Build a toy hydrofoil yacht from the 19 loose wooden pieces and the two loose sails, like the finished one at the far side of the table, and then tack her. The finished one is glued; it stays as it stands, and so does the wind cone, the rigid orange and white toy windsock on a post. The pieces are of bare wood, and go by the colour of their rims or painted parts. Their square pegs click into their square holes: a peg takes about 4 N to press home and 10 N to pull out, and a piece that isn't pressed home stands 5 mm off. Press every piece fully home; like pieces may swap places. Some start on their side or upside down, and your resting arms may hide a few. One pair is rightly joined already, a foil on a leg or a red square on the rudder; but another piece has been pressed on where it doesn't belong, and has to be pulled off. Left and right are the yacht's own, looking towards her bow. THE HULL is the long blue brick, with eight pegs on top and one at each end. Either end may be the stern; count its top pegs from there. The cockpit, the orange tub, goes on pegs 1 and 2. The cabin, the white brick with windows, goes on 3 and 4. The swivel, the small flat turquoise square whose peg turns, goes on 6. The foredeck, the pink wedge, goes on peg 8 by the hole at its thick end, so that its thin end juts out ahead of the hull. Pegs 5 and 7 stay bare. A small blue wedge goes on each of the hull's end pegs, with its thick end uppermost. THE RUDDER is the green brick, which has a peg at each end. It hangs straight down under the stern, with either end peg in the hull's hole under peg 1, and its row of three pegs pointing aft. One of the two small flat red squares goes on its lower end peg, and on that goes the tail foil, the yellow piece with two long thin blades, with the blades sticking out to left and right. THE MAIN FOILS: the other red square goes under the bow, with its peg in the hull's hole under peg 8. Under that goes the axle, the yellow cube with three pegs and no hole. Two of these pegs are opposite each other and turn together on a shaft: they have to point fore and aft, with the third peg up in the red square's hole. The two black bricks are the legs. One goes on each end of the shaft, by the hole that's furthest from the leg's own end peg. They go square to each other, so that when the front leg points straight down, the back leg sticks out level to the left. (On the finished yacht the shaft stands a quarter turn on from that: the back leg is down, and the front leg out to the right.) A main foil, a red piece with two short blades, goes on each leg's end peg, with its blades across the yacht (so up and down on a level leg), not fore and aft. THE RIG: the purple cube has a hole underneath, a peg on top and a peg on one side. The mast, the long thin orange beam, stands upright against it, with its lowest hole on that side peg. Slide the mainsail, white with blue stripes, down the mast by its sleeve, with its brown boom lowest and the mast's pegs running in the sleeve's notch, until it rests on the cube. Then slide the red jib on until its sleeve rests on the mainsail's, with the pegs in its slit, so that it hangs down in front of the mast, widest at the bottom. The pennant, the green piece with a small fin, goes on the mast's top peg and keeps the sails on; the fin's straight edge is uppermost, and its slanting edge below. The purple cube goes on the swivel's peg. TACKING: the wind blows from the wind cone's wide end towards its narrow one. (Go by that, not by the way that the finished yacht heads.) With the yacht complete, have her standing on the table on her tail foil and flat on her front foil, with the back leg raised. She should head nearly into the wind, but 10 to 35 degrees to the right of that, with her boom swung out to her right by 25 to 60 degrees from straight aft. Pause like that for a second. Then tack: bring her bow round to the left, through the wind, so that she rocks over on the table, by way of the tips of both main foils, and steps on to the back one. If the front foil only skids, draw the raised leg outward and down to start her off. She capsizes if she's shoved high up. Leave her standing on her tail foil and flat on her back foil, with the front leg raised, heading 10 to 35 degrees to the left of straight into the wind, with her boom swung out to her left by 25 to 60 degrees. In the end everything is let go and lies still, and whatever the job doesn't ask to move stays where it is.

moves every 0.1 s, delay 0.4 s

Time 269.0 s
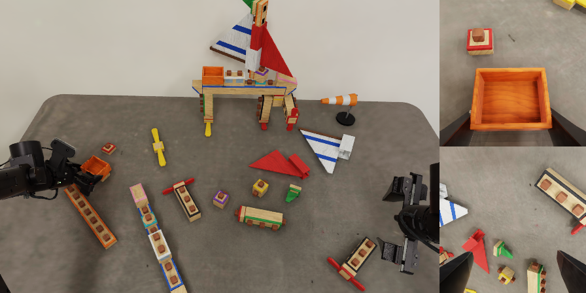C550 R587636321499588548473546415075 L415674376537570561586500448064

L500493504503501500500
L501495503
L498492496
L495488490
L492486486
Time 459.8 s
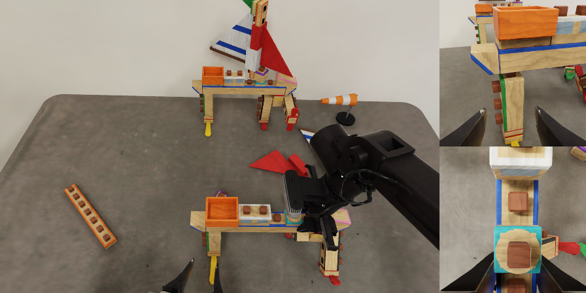C550 R545642321472596502500498600031 L498647303522516596597500478045

R504503500
R505503500
R505503500
R505503500
R505502500
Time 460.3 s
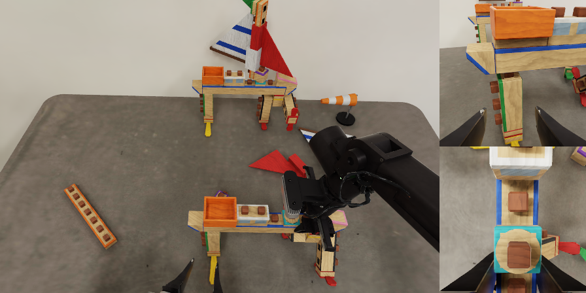C550 R544642321470595501500499600031 L498647303522516596597500478045

R505502500
R504502500
R503502500
R502501499
R502501499
R502501500
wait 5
R500495502499499498490
R499489504498498497490
R498490501500499500490
R499493497501501504490
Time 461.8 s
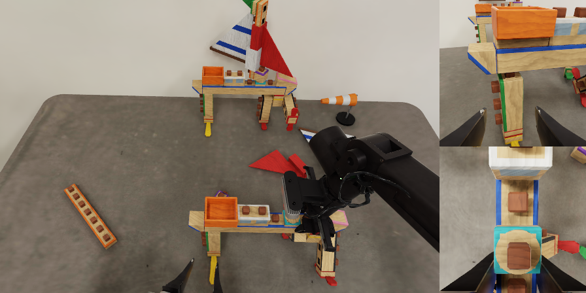C550 R545643321472596501500499600031 L498647303522516596597500478045

R499495496501501505490
R495494500502501505490
R491493501502500506490
R490493501502500506490
R490493501502500506490
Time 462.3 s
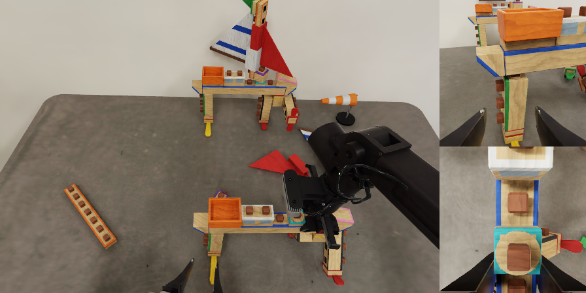C550 R548642321478598499501501600031 L498647303522516596597500478045

R490493501501500506490
R490495501501499506490
R492496501500499505490
R495497501500500503490
R498498500
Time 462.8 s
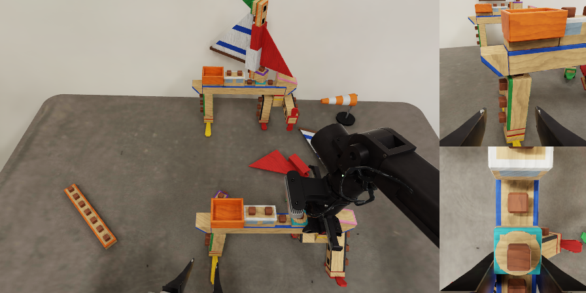C550 R548641321476597501501500600031 L498647303522516596597500478045

hold
hold
hold
hold
hold
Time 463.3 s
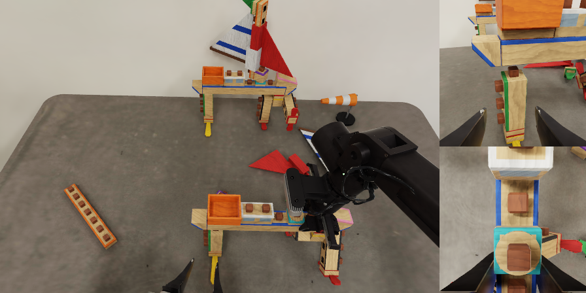C550 R546640321473596501501499600031 L498647303522516596597500478045

hold
R500501501500499499490
R501502502500499498490
R501503502500498497490
R501503502500498497490
R502502501500498497490
R502502501
R502502500
R502502501
R502501501
hold
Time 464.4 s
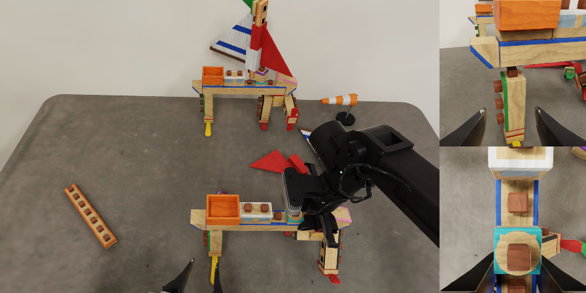C550 R546640321474597500499500600031 L498647303522516596597500478045

hold
hold
hold
R500502499
R501504499500501500490
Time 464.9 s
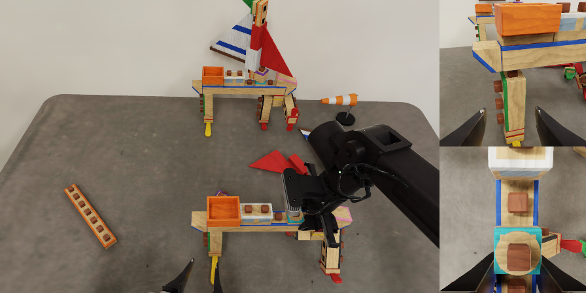C550 R546641322476597500499500600031 L498647303522516596597500478045

R501505499
R500504500
R501504500
R501505499
R500503500
hold
R500499501
R499498501
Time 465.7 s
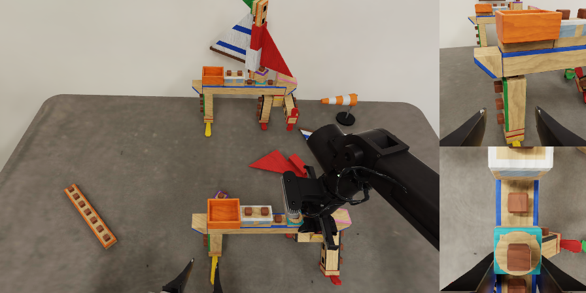C550 R546643321476597500499500600031 L498647303522516596597500478045

R500498502
hold
R502501500
R503501500
R502501499
R502501498
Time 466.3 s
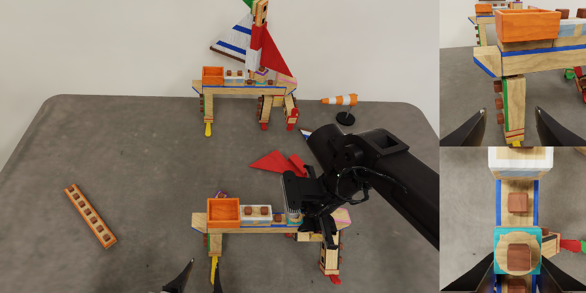C550 R546642322476597500499500600031 L498647303522516596597500478045

R500500498
R499500498
R498500499
R497500500
R499500501
R500500502
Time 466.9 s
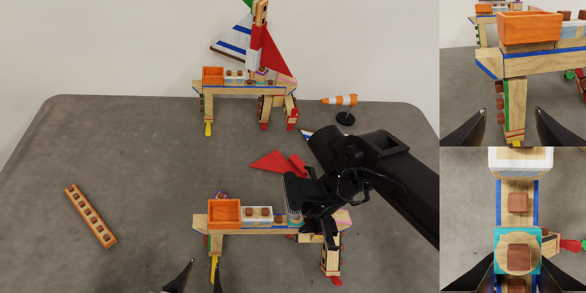C550 R547643321476597500499500600031 L498647303522516596597500478045

R501501501
hold
hold
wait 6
L504497497497502500460
L507494494494504501460
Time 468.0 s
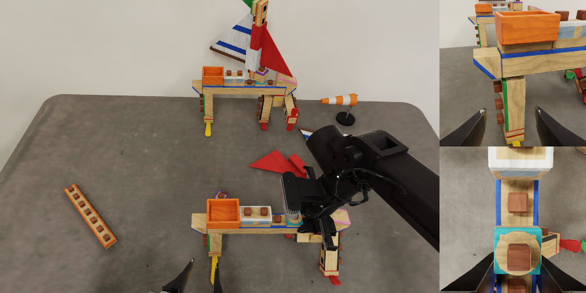C550 R546643321476597500499499600031 L498647303522516596597500478045

L509490491488505502469
L507488490484506504489
L503485494481504505500
L501484497479502506500
L496480500478498506500
L491479501478496507500
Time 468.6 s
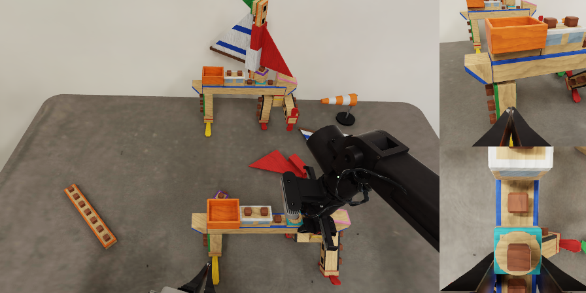C550 R546643321476597501499499600031 L502641300527527592596498472000

L490480505478495506500
L492480507478494506500
L497481510478493504500
L499482511478493504500
L500485514479493502500
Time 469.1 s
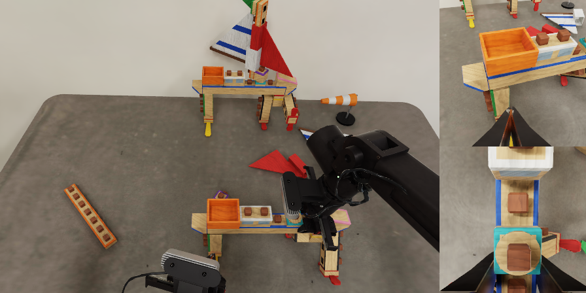C550 R546643321476597501499499600031 L501628301521559578597496476000

L501487516480493501500
L502492516482493500500
L502495514485494500500
L500497508489496500500
L500498507491497499500
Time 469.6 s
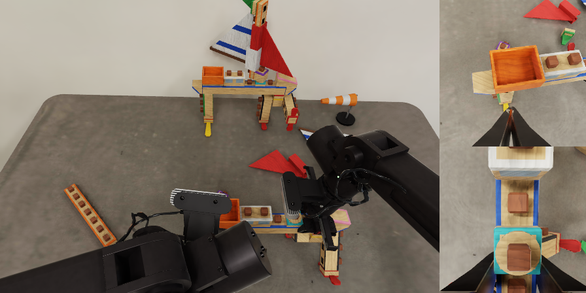C550 R546643321476597501499499600031 L503619309512581557599494489000

L500499507492497499500
L500499508493497499500
L500500505495498499500
L499502504497499499500
L500504505497499500500
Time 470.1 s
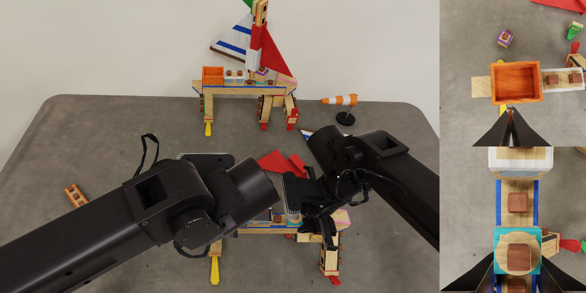C550 R546643321476597501499499600031 L504618314510589545600491496000

L501505507497499500500
L501505506497499500500
L500502503
hold
hold
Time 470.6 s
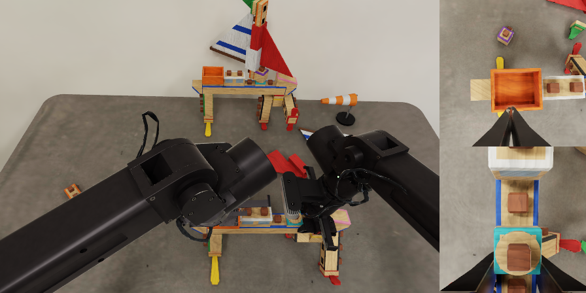C550 R546643321476597501499499600031 L504619317509591539600490499000

hold
L500507504
L501514507
L502519509
L504518510
L504517510
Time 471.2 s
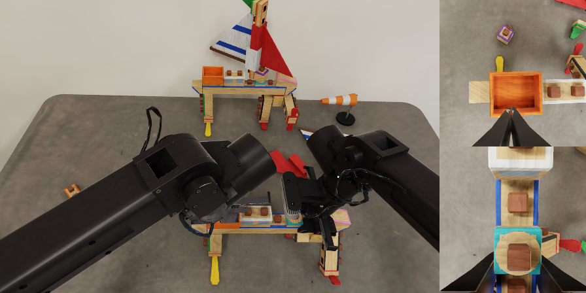C550 R546643321476597501499499600031 L504620317509592538600490500000

L504516510
L503513506
L502512504
R500501500 L501511501
R500501500500500498490 L500509500499500500500
